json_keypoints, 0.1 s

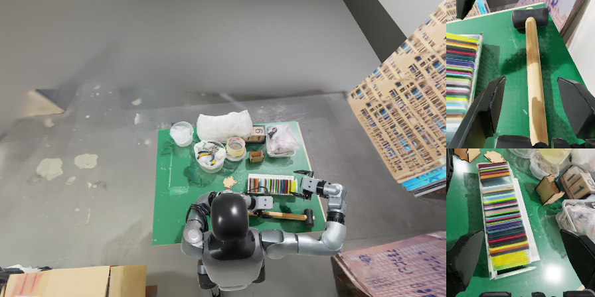R 243 -276 119, 46 70 -54, 89 -31 35, 81. L 143 -176 71, -10 -83 -55, -98 18 -9, 54. Camera -127 39 1052, 51 -2 -86, -4 -100 0
{"right": {"points": [188.1, -360.6, 184.5, 198.2, -260.8, 101.6, 287.5, -291.5, 136.7]}, "left": {"points": [154.9, -75.9, 136.1, 106.3, -169.1, 67.3, 179.1, -182.3, 74.0]}}

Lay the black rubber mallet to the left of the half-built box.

{"right": {"points": [188.2, -361.0, 184.2, 198.0, -261.1, 101.2, 287.9, -292.1, 136.4]}, "left": {"points": [153.0, -76.7, 134.7, 103.0, -168.9, 65.7, 175.3, -183.0, 71.7]}}
